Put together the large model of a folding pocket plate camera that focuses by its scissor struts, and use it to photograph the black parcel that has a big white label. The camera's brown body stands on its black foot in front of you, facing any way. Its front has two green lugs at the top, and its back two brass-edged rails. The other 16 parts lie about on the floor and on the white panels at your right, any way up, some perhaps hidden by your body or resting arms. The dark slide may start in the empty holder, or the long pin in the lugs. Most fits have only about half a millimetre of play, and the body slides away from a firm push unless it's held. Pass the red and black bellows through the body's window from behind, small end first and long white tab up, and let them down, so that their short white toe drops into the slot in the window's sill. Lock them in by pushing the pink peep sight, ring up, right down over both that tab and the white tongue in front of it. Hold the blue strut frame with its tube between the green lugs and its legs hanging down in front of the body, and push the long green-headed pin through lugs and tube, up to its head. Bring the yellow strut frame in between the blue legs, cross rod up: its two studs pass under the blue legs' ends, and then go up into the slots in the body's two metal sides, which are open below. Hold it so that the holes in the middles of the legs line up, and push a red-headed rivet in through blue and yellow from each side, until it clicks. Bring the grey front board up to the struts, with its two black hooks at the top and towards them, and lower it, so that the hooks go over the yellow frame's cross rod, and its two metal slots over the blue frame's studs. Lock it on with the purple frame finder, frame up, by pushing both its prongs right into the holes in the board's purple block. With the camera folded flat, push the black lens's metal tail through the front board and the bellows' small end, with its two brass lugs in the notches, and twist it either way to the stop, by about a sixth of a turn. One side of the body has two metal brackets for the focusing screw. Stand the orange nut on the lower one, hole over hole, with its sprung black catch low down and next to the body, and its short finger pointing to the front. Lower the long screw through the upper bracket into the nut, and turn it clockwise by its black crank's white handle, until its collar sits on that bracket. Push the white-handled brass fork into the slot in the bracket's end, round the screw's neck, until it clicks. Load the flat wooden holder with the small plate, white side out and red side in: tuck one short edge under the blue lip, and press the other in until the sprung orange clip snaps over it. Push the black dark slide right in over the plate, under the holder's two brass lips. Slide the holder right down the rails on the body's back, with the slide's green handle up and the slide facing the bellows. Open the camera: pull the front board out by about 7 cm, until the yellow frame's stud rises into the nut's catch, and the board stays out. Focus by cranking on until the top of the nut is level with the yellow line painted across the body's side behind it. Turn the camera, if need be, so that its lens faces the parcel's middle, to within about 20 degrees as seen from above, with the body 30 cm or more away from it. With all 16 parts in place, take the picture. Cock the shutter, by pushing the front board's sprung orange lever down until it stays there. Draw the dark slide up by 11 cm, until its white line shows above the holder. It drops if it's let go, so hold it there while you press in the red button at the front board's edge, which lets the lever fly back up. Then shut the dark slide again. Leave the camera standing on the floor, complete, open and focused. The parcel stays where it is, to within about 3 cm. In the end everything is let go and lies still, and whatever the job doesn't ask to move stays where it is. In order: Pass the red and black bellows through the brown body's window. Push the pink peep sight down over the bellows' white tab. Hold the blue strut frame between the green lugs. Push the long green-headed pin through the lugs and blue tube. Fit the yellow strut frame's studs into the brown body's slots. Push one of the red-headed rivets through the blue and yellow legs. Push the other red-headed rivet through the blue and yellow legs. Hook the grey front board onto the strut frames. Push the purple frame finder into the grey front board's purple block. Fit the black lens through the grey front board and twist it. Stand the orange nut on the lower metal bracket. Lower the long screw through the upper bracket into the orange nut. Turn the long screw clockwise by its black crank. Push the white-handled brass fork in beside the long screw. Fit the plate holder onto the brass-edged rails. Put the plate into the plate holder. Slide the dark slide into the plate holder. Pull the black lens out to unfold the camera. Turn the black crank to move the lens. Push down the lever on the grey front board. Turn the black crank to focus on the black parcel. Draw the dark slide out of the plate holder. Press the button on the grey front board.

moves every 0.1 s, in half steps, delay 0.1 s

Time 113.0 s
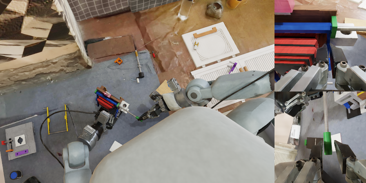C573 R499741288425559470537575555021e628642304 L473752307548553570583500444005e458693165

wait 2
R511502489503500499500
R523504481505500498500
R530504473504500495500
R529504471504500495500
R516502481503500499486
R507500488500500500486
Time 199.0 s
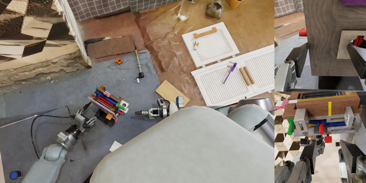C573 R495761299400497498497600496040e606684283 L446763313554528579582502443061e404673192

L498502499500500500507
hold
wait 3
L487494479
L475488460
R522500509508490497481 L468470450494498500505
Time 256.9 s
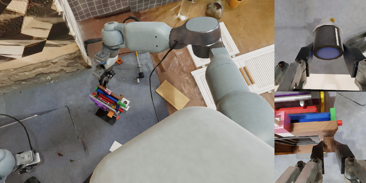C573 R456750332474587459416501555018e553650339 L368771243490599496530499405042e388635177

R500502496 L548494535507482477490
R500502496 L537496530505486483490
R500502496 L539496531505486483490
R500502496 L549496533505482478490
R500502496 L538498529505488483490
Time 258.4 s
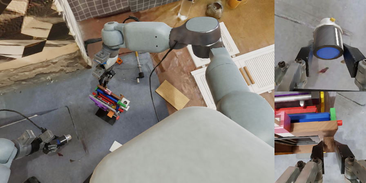C573 R456750332474587459416501555018e553650339 L405768267542589516562484423042e390646182

R500502496 L551496534505482476490
R500502496 L541498527505488483490
R500502496 L540500525502486484490
R500502496 L550496536505482478490
R500502496 L541500527505486483490
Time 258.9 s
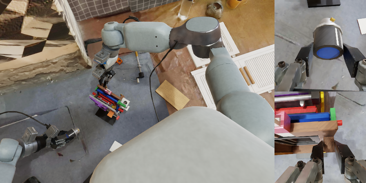C573 R456750332474587459416501555018e553650339 L418766276555579526568475431042e391650183

R500502496 L540502525503486482490
R500502496 L548498535505482476490
R500502496 L542498528505486483490e517532496
R500502496 L540500523503486482490e519532495
R500502496 L550496536505482476490
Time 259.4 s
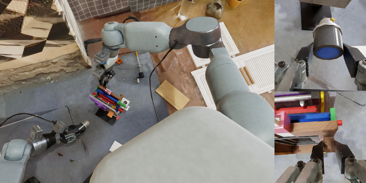C573 R456750332474587459416501555018e553650339 L429765283564568537572465439042e394657184

R500502496 L545500527505486483490
R500502496 L538500522503486482490
R500502496 L540496529504486480490
R500502496 L542500528505488483490
R500502496 L523502514502492490490
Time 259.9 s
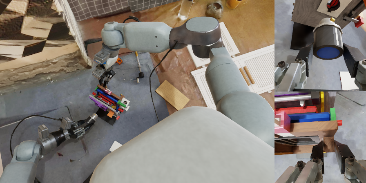C573 R456750332474587459416501555018e553650339 L442764291570554547571455446042e398663184

R500502496 L515502511501492492490
R500502496 L517500516502490490490
R500502496 L523500514502492490490
R500502496 L516502509500494494490
R500502496 L509500510502494494490
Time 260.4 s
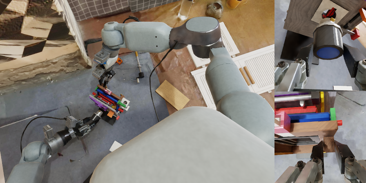C573 R456750332474587459416501555018e553650339 L447763294571548552571450450042e401667185

R500502496 L511500509502494494490
R500502496 L512502507500496494490
R500502496 L512500507500496494490
R500502496 L508500507502496496490
R500502496 L503502503
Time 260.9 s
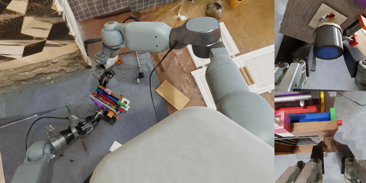C573 R456750332474587459416501555018e553650339 L450763296571544555570448451042e402669185

R500502496
R500502496
R500502496
R500502496
R500502496
R500502496
R500502496
R500502496
R500502496
R500502496
R500502496
R500502496
R500502496 L503502503
R500502496 L507504505
R500502496 L506502502
R500502496
R500502496
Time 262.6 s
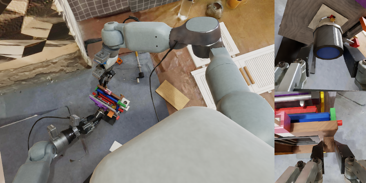C573 R456750332474587459416501555018e553650339 L450764297570544556570448452042e403670185

R500502496
R500502496
R500502496
R500502496
R500502496
R500502496
R500502496
R500502496
R500502496
R500502496
R500502496 L503500503
R500502496 L507500505
R500502496 L508500507
R500502496 L509498510
R500502496 L508498512
R500502496 L508498512
R500502496 L508498512
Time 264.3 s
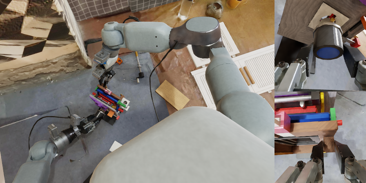C573 R456750332474587459416501555018e553650339 L451764298571544555570448452042e403670186

R500502496 L506498511
R500502496 L506496511
R500502496 L506496511
R500502496 L507496509
R500502496 L507496509
R500502496 L506496511
R500502496 L506496511
R500502496 L507496509
R500502496 L507496509
R500502496 L506496511
R500502496 L506496511
R500502496 L507496509
R500502496 L505496509
R500502496 L504496506
R500502496 L503496503
R500502496 L502494501
R500502496 L500494500
R500502496 L499496497
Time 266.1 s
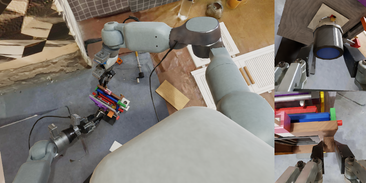C573 R456750332474587459416501555018e553650339 L451764298571544555570448452042e403670186

R500502496
R500502496
R500502496
R500502496
R500502496
R500502496
R500502496
R500502496
R500502496
R500502496
R500502496
R500502496
R500502496
R500502496 L500500500499500502490
R500502496 L501500503
R500502496 L502500505498500504490
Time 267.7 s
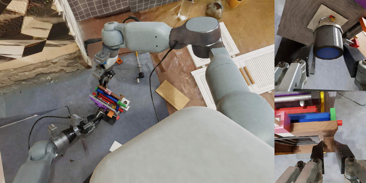C573 R456750332474587459416501555018e553650339 L451763298570544555571448452042e403670185

R500502496 L502500505
R500502496 L502498505
R500502496 L502500505
R500502496 L502500505
R500502496 L502498505
R500502496 L503498503
R500502496 L501498503
R500502496 L501500503
R500502496
R500502496
R500502496
R500502496
R500502496
R500502496
R500502496
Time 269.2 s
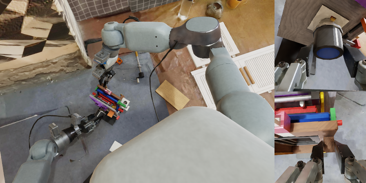C573 R456750332474587459416501555018e553650339 L452763299570546555571449452042e403670186

R500502496
R500502496 L501498503
R500502496 L502498505
R500502496 L503498508
R500502496 L505498509
R500502496 L503498508
R500502496 L503498508
R500502496 L505498509
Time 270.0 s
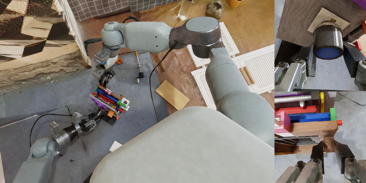C573 R456750332474587459416501555018e553650339 L453763300570546555571449452042e403670186

R500502496 L505498509
R500502496 L505498509
R500502496 L505498509
R500502496 L504498506
R500502496
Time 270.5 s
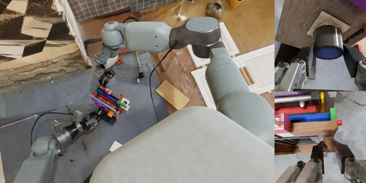C573 R456750332474587459416501555018e553650339 L453763302570546555571449452042e403671187

R500502496
R500502496
R500502496
R500502496
R500502496
R500502496
R500502496
R500502496
R500502496
R500502496
R500502496
R500502496 L503498503
R500502496 L505498509
R500502496 L507498509
R500502496 L507500509
R500502496 L504500506
R500502496 L503500503
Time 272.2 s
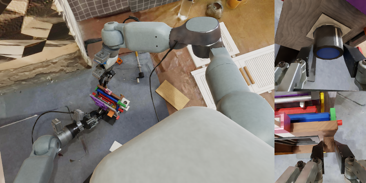C573 R456750332474587459416501555018e553650339 L454763303570546555571449453042e403671188

R500502496 L503500503
R500502496 L503498503
R500502496 L503500503
R500502496 L503500503
R500502496 L503498503
R500502496 L503498503
R500502496 L503500503
R500502496 L503500503
R500502496 L503498503
R500502496 L503498503
R500502496 L503500503
R500502496 L503500503
R500502496 L503498503
R500502496 L503500503506500511490
R500502496 L503500503511500520490
R500502496 L505498504513500521490
R500502494 L506500502514500519490
R500502494 L504500502514500519490
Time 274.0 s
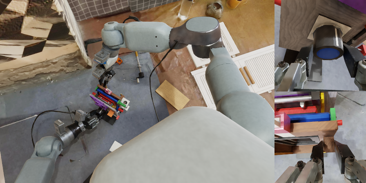C573 R456750332474588459416501555018e553650339 L454763304563551559577464448042e403669185

R500502496 L504500502511500520490
R500502496 L504500502511500520490
R500502494 L506500502513500521490
R500502494 L504500500516500524490
R500502494 L504500500519500527490
